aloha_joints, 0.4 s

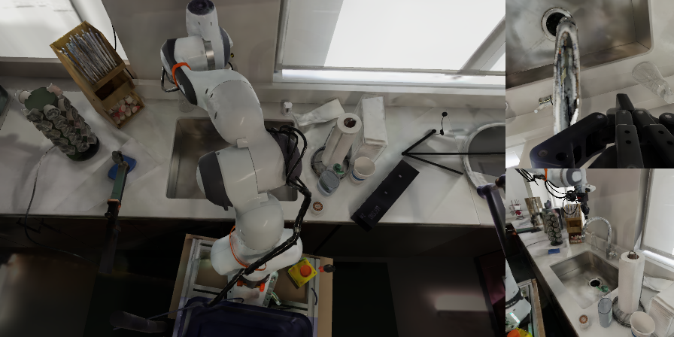R joints 20 5 7 -105 0 119 31, 559 279 372, 11 10 -99, 9 99 11, 0. Camera -188 -7 1278, 43 6 -90, 18 -98 2
[0.346, 0.079, 0.115, -1.828, 0.009, 2.069, 0.540, 0.00]

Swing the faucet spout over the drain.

[0.342, 0.045, 0.120, -1.894, -0.024, 2.126, 0.541, 0.00]
